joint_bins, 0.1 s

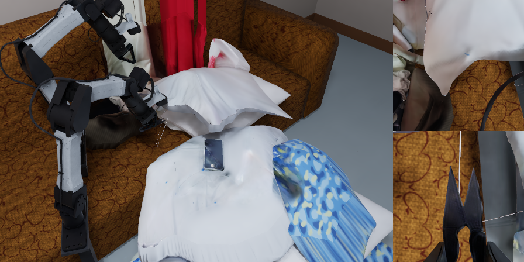R joints 51 107 82 -43 12 24, 304 139 251, 39 16 -91, 40 -92 2, 26. L joints 28 77 99 -83 7 11, 256 293 465, 48 13 -87, 27 -96 1, 98. Camera 219 -908 1144, 18 72 -67, 97 -24 0

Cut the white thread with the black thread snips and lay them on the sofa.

129 122 121 129 128 129 70 128 128 128 128 128 128 255
